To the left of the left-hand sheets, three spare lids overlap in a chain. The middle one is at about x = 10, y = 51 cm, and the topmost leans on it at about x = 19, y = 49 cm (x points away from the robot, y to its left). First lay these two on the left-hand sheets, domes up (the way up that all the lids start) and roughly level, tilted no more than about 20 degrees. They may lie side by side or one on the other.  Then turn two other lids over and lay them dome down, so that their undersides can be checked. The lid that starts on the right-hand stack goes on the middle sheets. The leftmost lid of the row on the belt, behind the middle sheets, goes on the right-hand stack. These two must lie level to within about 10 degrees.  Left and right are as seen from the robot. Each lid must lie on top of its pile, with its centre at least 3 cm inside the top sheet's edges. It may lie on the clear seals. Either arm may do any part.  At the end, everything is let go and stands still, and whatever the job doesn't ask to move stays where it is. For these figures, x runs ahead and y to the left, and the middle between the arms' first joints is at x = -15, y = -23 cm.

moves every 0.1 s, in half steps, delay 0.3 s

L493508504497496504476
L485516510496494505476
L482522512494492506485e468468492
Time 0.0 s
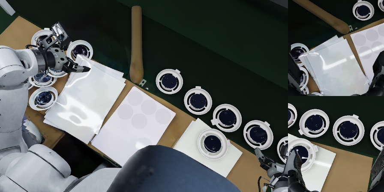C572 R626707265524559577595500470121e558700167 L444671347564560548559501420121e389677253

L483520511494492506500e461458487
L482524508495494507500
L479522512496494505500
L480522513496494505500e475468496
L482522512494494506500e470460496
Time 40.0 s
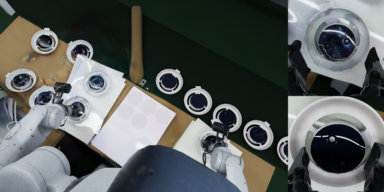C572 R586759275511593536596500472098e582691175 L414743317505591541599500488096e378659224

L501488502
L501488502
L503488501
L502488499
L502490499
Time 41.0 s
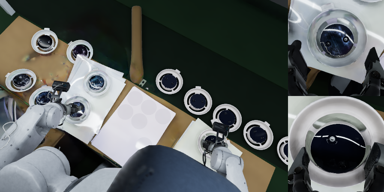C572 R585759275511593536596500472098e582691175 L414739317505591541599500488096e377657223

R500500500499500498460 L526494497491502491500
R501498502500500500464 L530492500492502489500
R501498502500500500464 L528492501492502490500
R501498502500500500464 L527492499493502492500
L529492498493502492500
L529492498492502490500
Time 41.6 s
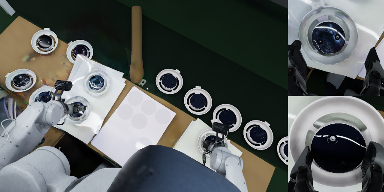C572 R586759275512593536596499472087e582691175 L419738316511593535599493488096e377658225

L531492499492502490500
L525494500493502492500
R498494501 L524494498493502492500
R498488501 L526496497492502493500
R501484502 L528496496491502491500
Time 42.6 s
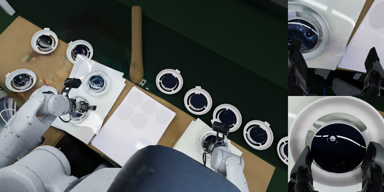C572 R585757275511593536596499472087e583690175 L433734314526594522596476487096e378662233

R505472502506500506490 L530494497492502490500
R504474500506500506490 L529494495492502490500
R502472499506500506490 L528494496491502491500
R504476498505500504490 L524496498492502493500
R502478499507500508490 L522496499493500492500
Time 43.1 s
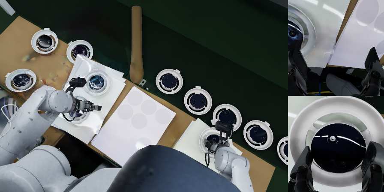C572 R585751276507592538596504472087e584689173 L440733313533593515594468488096e378664236

R499476498506500511490 L528496496493500492500
R502472499508500510490 L529496495491502491500e496496525
R500472500508500510490 L529494495491502491500e493492529
R500474500508500510490 L526496497492502493500
R500478500508500510490 L523496496493502492500
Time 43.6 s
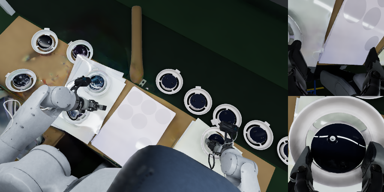C572 R585745276500590543595513473087e585688170 L447731311540591507591460489096e379666240

R498478501508500510490 L523496496493502492500
R496476500508500510490 L528496496492502493500
R494474501508498510490 L529494495491502491500e498496526
R491476500508498510490 L529494498492502490500e497492527
R491476500508500510490 L526496497492502493500
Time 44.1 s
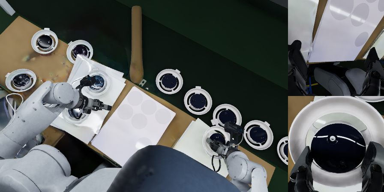C572 R583739276491587548594524474087e585687167 L454730310547588500588453491096e379666245

R494478501508500510490 L523496496492502493500
R491480500508500510490 L523496496493502492500
R487482501508500510490 L526496497493502492500
R480482502508500510490 L529494495491502491500e503498521
R481482503508500511490 L529494495491500491500e502496524
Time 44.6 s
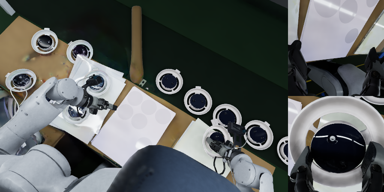C572 R581733276482583554591534477087e585687164 L461728309553584493584446493096e380667251

R480482504508500511490 L526496497492500493500
R483486502508500510490 L523498496493502492500
R480486502508498510490 L525496495493502492500
R479488503508500510490 L527496495491502491500
R477488504508500511490 L529494495491502491500e507502521
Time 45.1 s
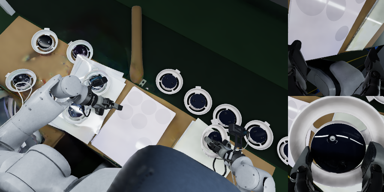C572 R576729277475577559587544480087e583688162 L468727308559579487580440496096e381668255

R474488503508500511490 L530494497491500491500e505500522
R477488504508500511490 L528496496492502493500
R477488504508498510490 L523498496494502494500
R479490503508500510490 L525496495493502492500
R477490504508500511490 L528494494491502491500
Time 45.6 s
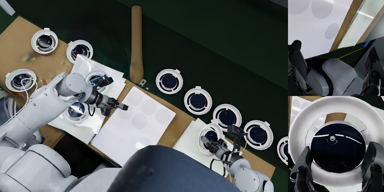C572 R571726278467570564583554483087e580689160 L475725307565573480575434500096e384669259

R474492503507500512490 L529494495491500491500
R474492503507500512490 L529494495492500490500e508502518
R474492503508500511490 L529494495491502491500e508500518
R479492503508500510490 L521498497492502493500
R479492503508500510490 L523496496493502492500
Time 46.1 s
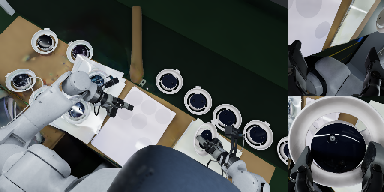C572 R565724278461563567578561487087e577690159 L481724306569568475571429503096e387672261

R477492504508500510490 L528496494492502490500
R474492503507500512490 L531494494491502491500
R472492504507498512490 L528494494491502491500e511504517
R475494505508500511490 L529494495491502491500e510502518
R480496504508500510490 L523498496493500495500
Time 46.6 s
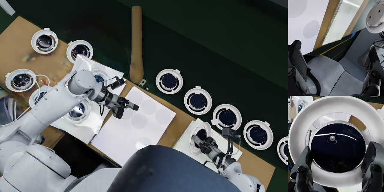C572 R559723279456555571572569492087e573692157 L487722305574560469565424507096e390674265

R478496501506500511490 L525496495493500492500
R477494504507500512490 L527496492492502490500
R472494504507500512490 L528496494491502491500
R475496505507500512490 L528494494491502491500e515506515
R472494504507498512490 L530494493491502491500e513504516
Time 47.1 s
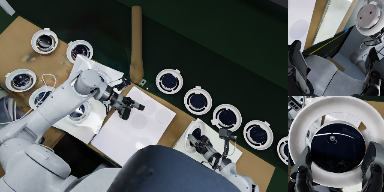C572 R553721280450546574565576497087e569693156 L494721303577552465559421512096e393676267

R477496504506500511490 L524498494494502494500
R477496504508500510490 L524498494493500492500
R475496505508500511490 L527498492491500491500
R472496504507500512490 L529498491491502491500
R471496505507500512490 L529496491492502490500e517506514
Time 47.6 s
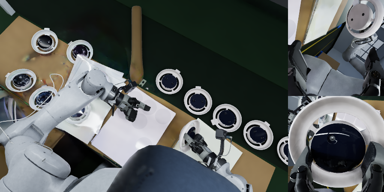C572 R547719282446536576557582502087e565695156 L501719301580544460554417517096e397679270

R472496506508498514490 L529496491492502490500e514504513
R478496505507498512490 L523500492493502495500
R481498506506500511490 L522498490492502493500
R479496507508500510490 L523498487491502491500
R477498508506500511490 L523500487491502491500
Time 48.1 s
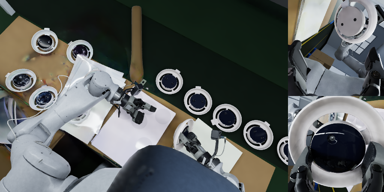C572 R540718283442524578548587509087e561697157 L509718299583533456547415523096e402681271

R479498507506500511490 L519500489493502492500
R481496506506500511490 L518498492494500494500e508500510
R485498506505500509490 L517498493493500495500e506498511
R487498505505500509490 L514502492495502496500
R491498505503500505490 L509502495
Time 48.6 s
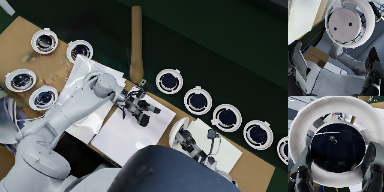C572 R536717285440514579540590514087e557698159 L514717296585524453541413528096e407684271

R491498505504500507490 L510500492495502496500
R491498505507500508490 L510500492493502495500
R489500506505500509490 L511502494492500493500
R492498507504500507490 L509502495494500494500e506498511
R492496507506500506490 L510502492495502496500e503494514
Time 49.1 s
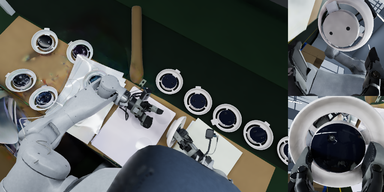C572 R533717286439507579534592518087e555699160 L517717295585519451538413532096e409685273

R491498505507500508490 L508502493495502496500
R491498505505500509490 L509502495495500496500
R492498507504500507490 L509502495495500496500
R492496507506500506490 L509500495494502494500
R493498504505500509490 L509500495492502493500
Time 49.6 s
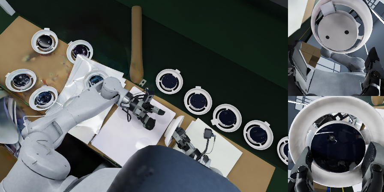C572 R531717287439500579528593522087e553700162 L519717293585512449533413536096e411685274

R493498504507500512490 L509500495492502493500e511498512
R491498505508498511490 L508500493492502493500e509496513
R491500505506498511490 L506504494494502494500
R496500505503500505490e487504509 L505504497
Re489502504
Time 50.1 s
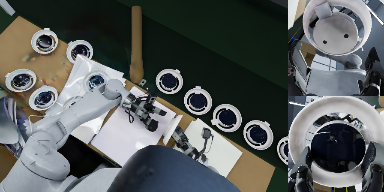C572 R529716288439492579522594526087e552700164 L521716292585504448529413540096e414686274

hold
hold
hold
L507500496
L512500493
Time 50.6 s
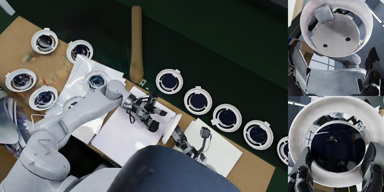C572 R528716289439487578518594529087e550701166 L522717292585501447527413542096e415686275

L514500492
L512500493501500502500
L512498493e496494509
L511498494e495492512
L507500496
L507500496
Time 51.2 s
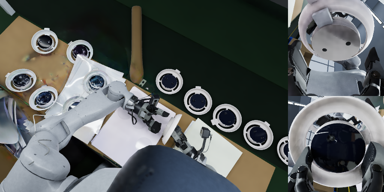C572 R528716289439487578518594529087e550701166 L525717290585501448527414543096e416687275

L507500496
L510500492
L510500492
L510500492
L509500495
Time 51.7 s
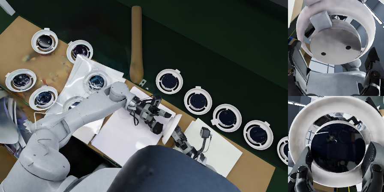C572 R528716289439487578518594529087e550701166 L527717290585501448527413542096e417686276

L511498494e498496508
L511500494e498494508
L506500494
L503500496
hold
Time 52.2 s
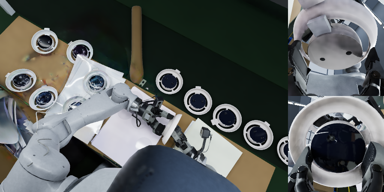C572 R528716289439487578518594529087e550701166 L529717288585501448527414543096e417686277

hold
hold
L502498499501500502460
L502498499501500502460
L500498500500500500461
L500498500500500500461
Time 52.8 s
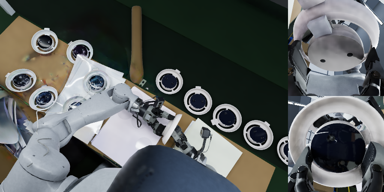C572 R528716289439487578518594529087e550701166 L530717288585501448527413542096e418686277

L500498500500500500461
hold
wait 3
R499502498500500500514
R501502497500500500511
R502500499500500500509
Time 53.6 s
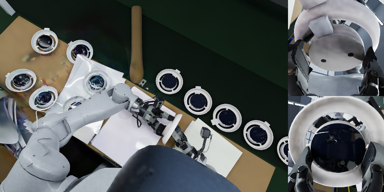C572 R529716289439487578518594529087e550701166 L530717288585502448528414542090e417686277

L498500501
R512500493 L495500503504502503490
R523500487 L490500508507504505490
R531500485 L489504508511504508490
R531498485 L488506507511504508490
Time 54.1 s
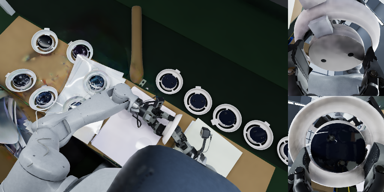C572 R528716288439487578518594530096e550701166 L530717287585502447528414542090e417686277

R531496485 L488506507510504506490
R531496485 L486506508510504506490
R531496485 L486506508508506507490
R530496484 L486506508508506507490
R531496485 L487506509509504509490e489482517
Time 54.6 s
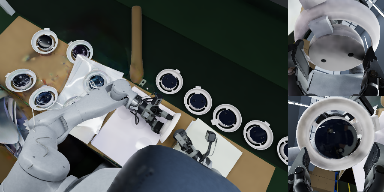C572 R534717284438488578517594529096e553700163 L527717289583510445533412533090e415683280

R531496485 L484506509509504509490e487480518
R531496485 L486504508508504507490
R524498489 L490506508507502505490
R524498489 L488506507507504505490
R527498487 L484508509508504507490
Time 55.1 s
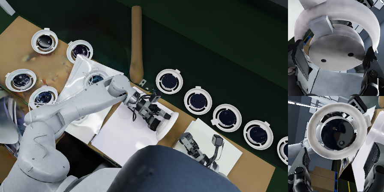C572 R541716280438487578517594529096e556699161 L524717291580519442539412525090e413680284

R533498484 L483508511511504508490
R531498485 L485508510512504509490
R531498485 L484506509511506508490
R531498485 L482506510511506508490
R522498490 L489508508507502505490
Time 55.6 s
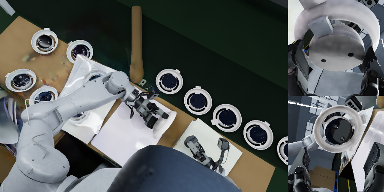C572 R546716277438487578517594529096e559698159 L521718293577527441544412517090e411677286

R518498492 L485510510511504508490
R520496491 L477514513516508512490
R524496489 L473514517518508513490
R518498492e497500499 L480512513514506508490
R511498496e492504502 L479514512513506511490e493476520
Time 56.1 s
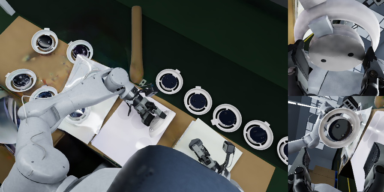C572 R551717274438487578517594529096e561696157 L518719294573535441549413509090e410675288

R505496502 L475518513516508512490e493472520
R504496503 L473518517518508513490
R504496503 L479514512515506510490
R504496503 L481514511515508510490
R503496501 L477520513516508512490
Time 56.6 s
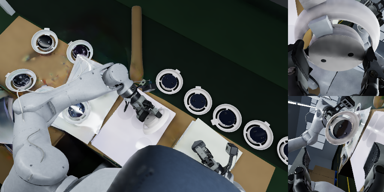C572 R554717273438487578518594529096e561696157 L512722298564551442557418492090e408669292

L476520515518508513490
L480516513515506510490
L481516511514506508490
L479522512516508512490
L477524513517508514490
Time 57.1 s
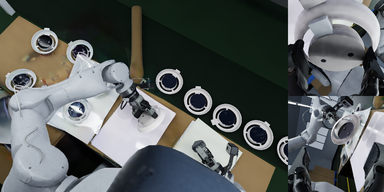C572 R554716273439487578518594529096e561696157 L507725300555564446563426477090e407666294

L483518511515506510490
L485522510515506510490e501484513
L485526510517508511490e503484514
L482528512518510513490
L487522509515506510490
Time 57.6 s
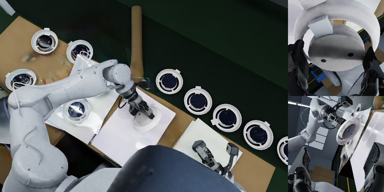C572 R554716273439487578518594529096e561696157 L503729302546574450567435465089e407664296

L489522506515506510490
L489528506516508512490
L492530507517508511490
Re491504505 L494524506514506508490
Re491504505 L495524503514506508490
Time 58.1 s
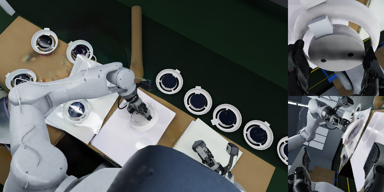C572 R554716273439487578518594529096e561696157 L500736304534585460570448450089e408661298

L494530506517508511490
L495532503517510511490
L497524504512506509490
L497522504512506509490
L497526506517508511490
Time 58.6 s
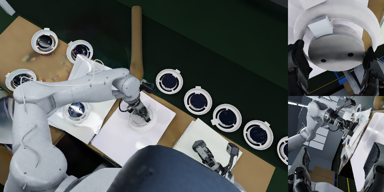C572 R554716273439487578518594530096e560697157 L498742305524592470570462439089e411662299

L496528502517508511490
L498524501514508508490
L499522503511506508490
L498522505511506508490
L497520506511504508490
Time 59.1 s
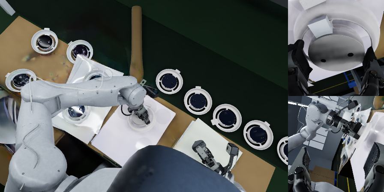C572 R554716273439487578518594529096e560697157 L498748305515597480568475431089e415663300

L496518505511504508490
L496516505510504506490
L497516504508504507490
L498514505507504505490
L498512505507502505490
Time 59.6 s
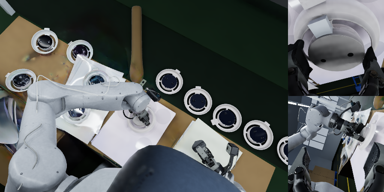C572 R554716273439487578518594529096e560697157 L498753305508599489566487426089e419665301

L495514507507502505490
L496514505507502505490
L495512507507502505490
L497512506507502505490
L497512506507502505490
